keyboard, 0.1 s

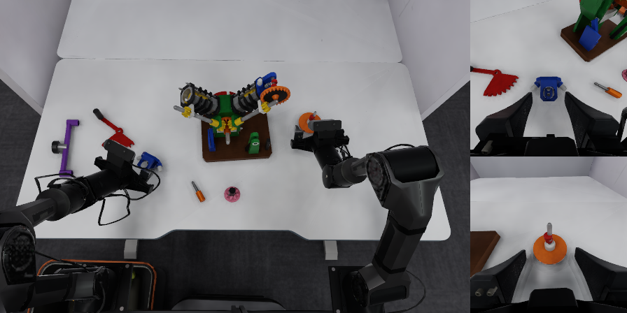R 248 824 439, -7 50 86, 100 0 8, 92. L -244 783 296, 30 77 56, 88 0 -48, 60. Camera 849, 1 92 39, 100 -2 0

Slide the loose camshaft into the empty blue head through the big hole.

R> f1 w2 z2 L> d1 f1 w1
